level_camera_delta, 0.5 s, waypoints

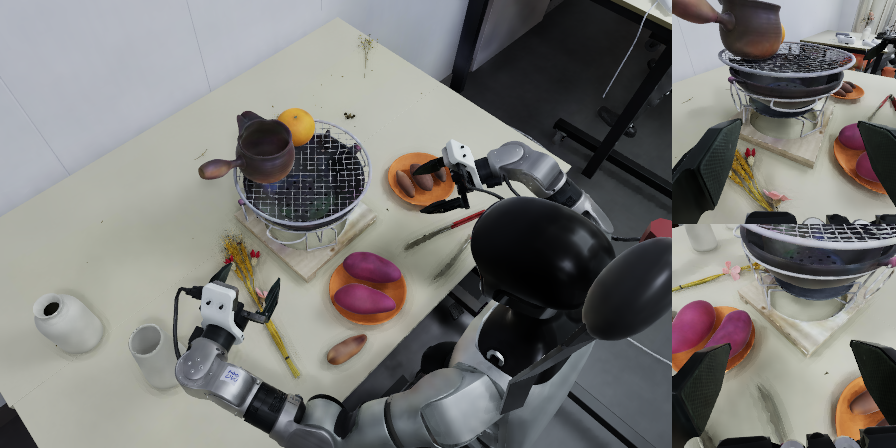R 173 753 558, -90 44 -6, -6 1 100, 82. L -126 720 362, 33 9 94, 94 -3 -33, 82. Camera 908, 1 84 54, 100 -1 0

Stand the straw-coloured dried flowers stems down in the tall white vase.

L491501541485482489500
